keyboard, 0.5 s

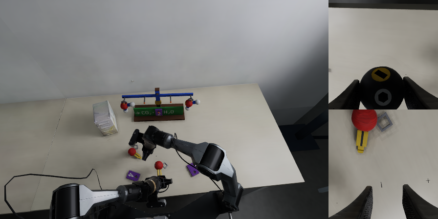R -105 863 351, -15 98 17, 32 -11 94, 35. L -49 912 191, 27 90 35, -95 31 -5, 49. Camera 983, -2 83 56, 100 3 0

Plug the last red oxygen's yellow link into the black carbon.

R> a34 f32 s1 k6 e6 j1 x1 L> a10 f8 w15 k2 q7 l2 x43
